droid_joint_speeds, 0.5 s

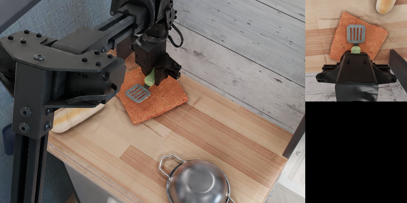R joints 16 32 -5 2 60 -162, 387 112 45, 2 2 -100, 6 100 2, 21. Camera 25 -153 627, 44 33 -83, 60 -80 0

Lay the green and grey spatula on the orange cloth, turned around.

[0.01, 0.06, 0.01, -0.01, -0.05, -0.05, 1.00]
